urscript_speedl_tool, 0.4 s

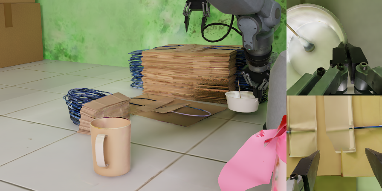R 194 114 1541, -16 94 -30, -89 0 46, 58. L 339 287 1139, 19 86 48, 79 16 -60, 3. Camera 341, 0 23 97, 100 0 0

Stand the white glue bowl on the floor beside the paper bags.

speedl(in_tool([0.000, 0.000, 0.000, 0.00, 0.00, 0.00]), a=5) # right
rq_move(107) # right
speedl(in_tool([0.013, 0.010, 0.034, 0.00, 0.00, 0.00]), a=5) # left
rq_move(255) # left
